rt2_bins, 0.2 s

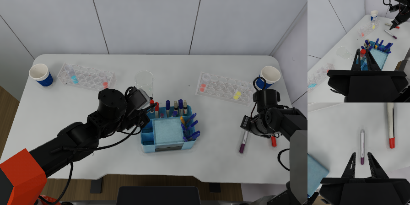R 291 -352 67, 23 -9 -97, -41 -91 -2, 31. L 314 13 240, 63 -68 -38, -77 -61 -18, 15. Camera 5 -5 853, 45 1 -89, 1 -100 -1

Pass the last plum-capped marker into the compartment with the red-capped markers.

0 127 127 127 128 128 128 174 128 128 128 128 128 128 255
